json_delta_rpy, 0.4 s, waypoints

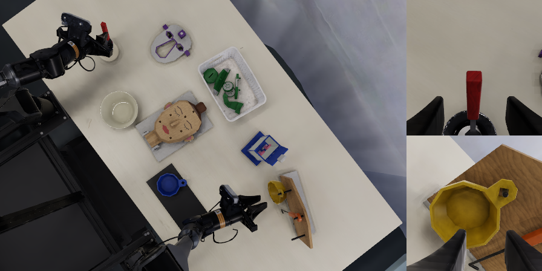R 395 -367 118, 90 -31 -30, 3 -65 76, 28. L 307 343 177, 60 36 -71, 51 -86 -1, 44. Camera 348 -131 1175, 3 3 -100, 80 -60 0

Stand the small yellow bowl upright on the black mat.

{"right": {"position": {"x": -2.2, "y": -11.3, "z": 5.2}, "rotation": {"roll": -2.6, "pitch": -1.7, "yaw": -1.5}}, "left": {"position": {"x": -0.2, "y": 1.0, "z": 0.2}, "rotation": {"roll": -0.7, "pitch": -0.3, "yaw": -0.5}}}
